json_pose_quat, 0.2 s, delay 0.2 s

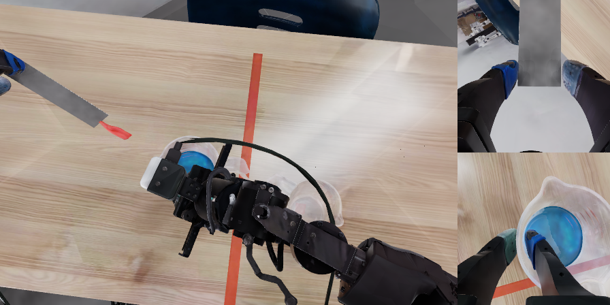R 263 105 159, 23 60 -76, 97 -23 10, 6. L 365 332 288, 54 -47 -70, -29 67 -68, 42. Camera 141 9 763, 30 4 -95, 13 -99 0
{"right": {"position": [0.263, 0.105, 0.159], "rotation": [0.172, -0.726, -0.595, -0.297], "gripper": 0.006}, "left": {"position": [0.365, 0.332, 0.288], "rotation": [0.214, -0.243, 0.889, -0.324], "gripper": 0.042}}

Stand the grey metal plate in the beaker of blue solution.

{"right": {"position": [0.255, 0.135, 0.118], "rotation": [0.178, -0.713, -0.610, -0.297], "gripper": 0.000}, "left": {"position": [0.367, 0.349, 0.308], "rotation": [0.235, -0.169, 0.907, -0.305], "gripper": 0.028}}
